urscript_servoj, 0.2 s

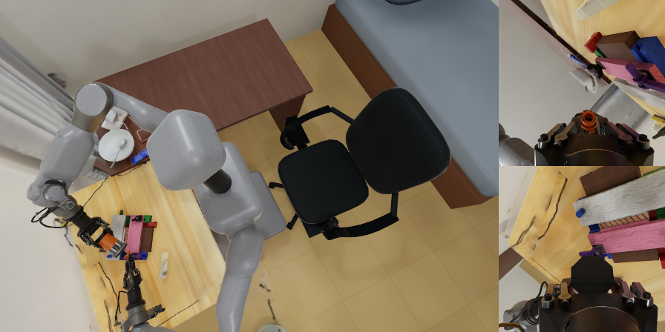R joints -117 -55 75 84 -124 -29 56, 500 -36 172, -9 64 -77, -70 -59 -41, 52. L joints -35 -41 100 -81 70 -6 -69, 460 47 131, -9 -99 -12, 75 1 -66, 22. Camera -7 210 1188, -13 -28 -95, -90 43 0
servoj([-2.0339, -0.9512, 1.3013, 1.4666, -2.1693, -0.5029, 0.9735]) # right
rq_move(104) # right
servoj([-0.6054, -0.7119, 1.7439, -1.4209, 1.2136, -0.0976, -1.1977]) # left
rq_move(192) # left

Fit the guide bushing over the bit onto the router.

rq_move(224) # right
servoj([-0.6075, -0.7168, 1.7409, -1.4201, 1.2098, -0.1022, -1.1941]) # left
rq_move(255) # left
